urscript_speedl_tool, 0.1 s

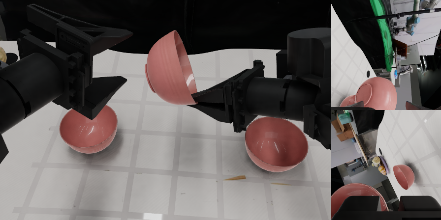R 30 365 327, -77 38 51, 14 88 -45, 3. L -66 270 318, 49 21 85, 21 -97 12, 73. Camera 544, -2 76 65, 100 3 0

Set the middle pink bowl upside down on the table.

speedl(in_tool([-0.036, 0.004, -0.037, 0.25, -0.05, 0.34]), a=5) # right
rq_move(255) # right
speedl(in_tool([-0.026, 0.016, 0.018, -0.16, 0.00, -0.22]), a=5) # left
rq_move(2) # left
